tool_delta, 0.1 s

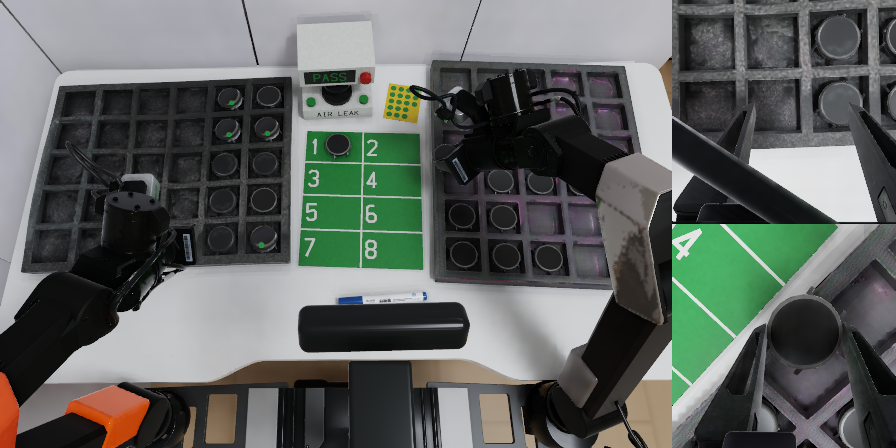R 180 717 391, -36 85 39, 74 1 67, 46. L -252 666 246, 0 77 64, 100 0 1, 59. Camera 790, -1 94 35, 100 2 0

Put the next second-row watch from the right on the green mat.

R552479537501501498488 L500500500500500500501
